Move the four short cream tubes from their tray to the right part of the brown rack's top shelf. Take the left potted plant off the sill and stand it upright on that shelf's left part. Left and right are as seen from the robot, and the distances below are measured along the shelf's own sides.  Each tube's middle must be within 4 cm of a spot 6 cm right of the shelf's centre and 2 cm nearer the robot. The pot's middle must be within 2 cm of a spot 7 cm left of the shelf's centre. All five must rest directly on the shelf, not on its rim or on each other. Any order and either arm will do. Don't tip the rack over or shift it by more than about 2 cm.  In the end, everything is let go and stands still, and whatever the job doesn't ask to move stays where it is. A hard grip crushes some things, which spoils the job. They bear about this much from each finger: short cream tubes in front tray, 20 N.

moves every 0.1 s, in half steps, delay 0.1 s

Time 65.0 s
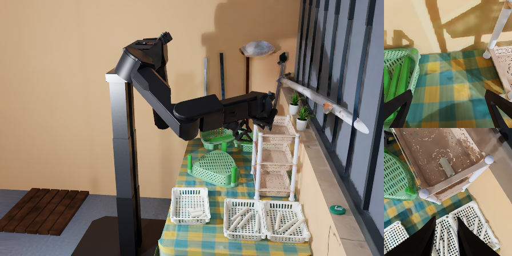C519 R580636635533582546582499443027e497600575 L584688746584554498488514402099e468663768

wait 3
R498504500e498504500
R494516503500498498500e494518503
R487536506498494496500e489538507
R479556511496494497500e479558513
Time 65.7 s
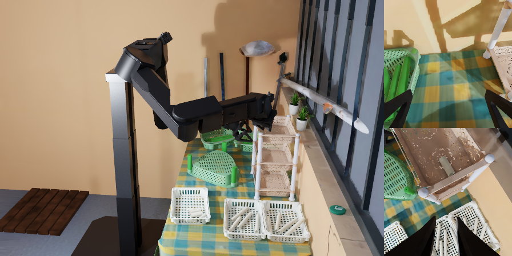C519 R579641633534583545583496444027e494607576 L584688746584554498488514402099e468663768

R472570518497492494500e472576520
R462582519497492494500e461588523
R454592504493496495500e445594525
R445600495491498495500e431598529
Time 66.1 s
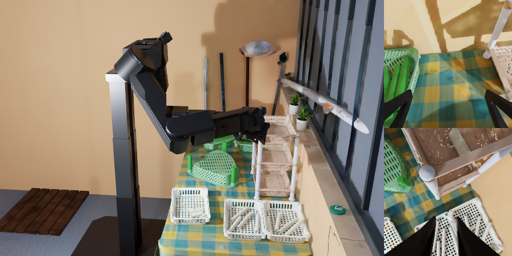C519 R571660633536584540585488448027e484623580 L584688746584554498488514402099e468663768

R432606486492500499500e417598533
R418612476490504503500e404592536
R409614463487508506500e394584540
R395612453483508508500e386572541
